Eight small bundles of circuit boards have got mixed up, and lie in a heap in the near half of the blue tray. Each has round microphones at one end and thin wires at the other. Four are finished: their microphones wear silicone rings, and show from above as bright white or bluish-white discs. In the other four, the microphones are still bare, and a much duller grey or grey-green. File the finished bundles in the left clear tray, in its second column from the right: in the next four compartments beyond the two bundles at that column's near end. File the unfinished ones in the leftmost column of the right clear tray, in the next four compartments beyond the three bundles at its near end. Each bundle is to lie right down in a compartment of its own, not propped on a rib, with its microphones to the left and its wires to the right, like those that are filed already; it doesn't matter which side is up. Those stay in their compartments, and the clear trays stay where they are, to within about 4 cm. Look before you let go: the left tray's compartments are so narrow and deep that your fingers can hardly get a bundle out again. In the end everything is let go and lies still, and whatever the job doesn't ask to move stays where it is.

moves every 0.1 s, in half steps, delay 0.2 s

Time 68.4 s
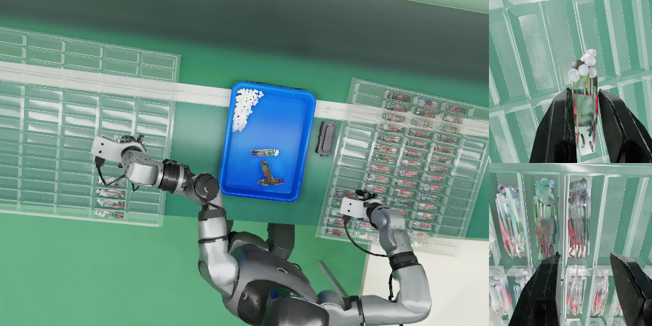C602 R613736181494600507515494599038e616657143 L447733224465592520533491594019e499689202

L432486426498490539490
L445476453500494534490
L462474480499500524490e503506497
L474474495496502519490e503498503
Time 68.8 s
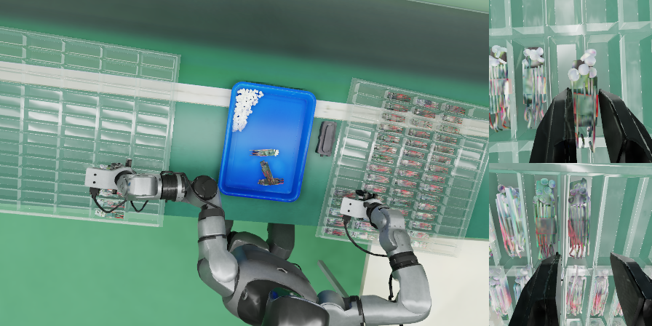C602 R613736181494600507515494599038e616657143 L436739205449585511519499598019e499698198

L478474500495504515490
L479472502495504515490
L480472504496506512490
L480472504497506514490
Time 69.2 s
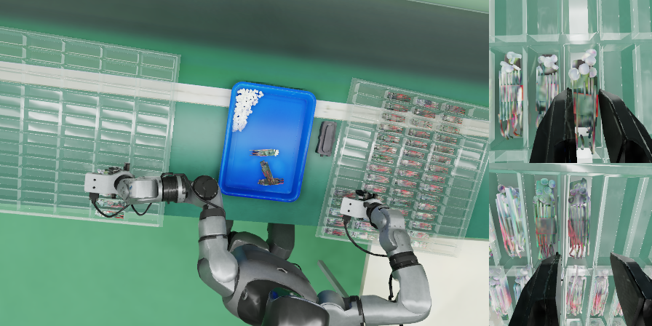C602 R613736181494600507515494599038e616657143 L434739203446583511518499598019e499699198

L484476504498504511490
L489482504498502507490
L494490502
L498496501
